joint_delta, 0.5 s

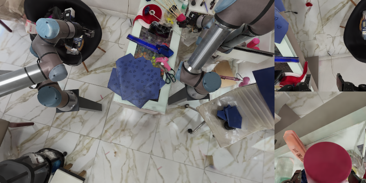R joints 59 -65 141 -190 -43 -57, 547 -424 57, 63 48 -61, -60 80 1, 87. L joints 26 -117 135 -138 -72 -28, 368 219 265, 50 -29 -82, 50 86 0, 53. Camera -165 -27 1014, 18 -1 -98, -9 -100 -1

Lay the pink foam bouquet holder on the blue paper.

R504505498491495506430 L500500500500500500499
